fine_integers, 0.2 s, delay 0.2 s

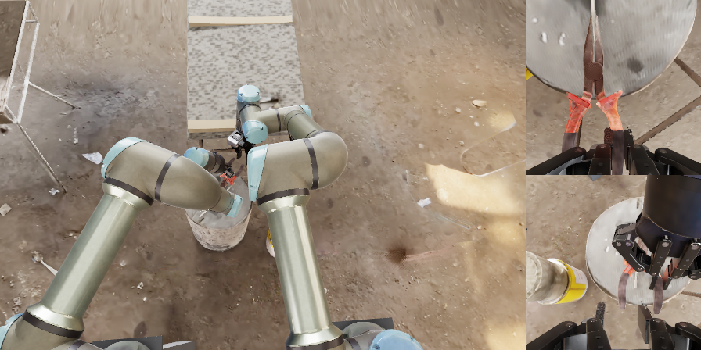R 693 -24 559, -29 9 -95, 61 78 -11, 37. L 689 45 496, 30 -29 -91, 73 69 2, 14. Camera 83 -8 1866, 38 -6 -92, -7 -100 4
69317,-2412,55856,-9406,-26701,173,3715,68932,4483,49616,10843,25068,-2121,1374

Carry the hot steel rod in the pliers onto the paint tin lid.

69100,-2304,54980,-9391,-26723,164,3745,69580,3923,49499,10534,25179,-2250,5
